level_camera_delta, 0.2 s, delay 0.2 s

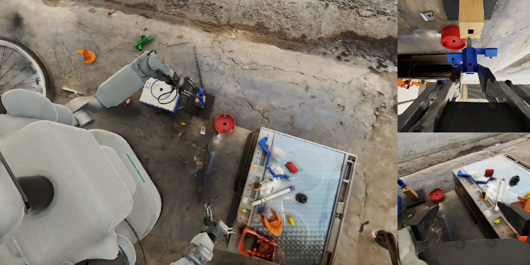R 111 878 -191, 55 57 61, 74 0 -67, 101. L 3 1055 298, 72 63 -28, 35 1 94, 26. Camera 1253, 0 99 11, 100 0 0

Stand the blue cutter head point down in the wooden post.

L501499504500499499474
